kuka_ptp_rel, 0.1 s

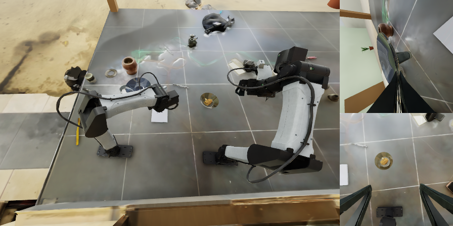R joints -13 78 98 -84 -6 -12, 274 -357 304, 46 0 -89, 2 -100 0, 98. L joints -54 101 80 -79 -58 -11, 287 156 191, 64 56 -52, -38 -35 -86, 4. Camera -95 1 750, 45 1 -89, 7 -100 3

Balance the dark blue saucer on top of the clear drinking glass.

R: GRIP(98.2)
L: PTP_REL {A1 3.27, A2 0.19, A3 0.23, A4 0.54, A5 0.00, A6 0.63}
L: GRIP(0.0)
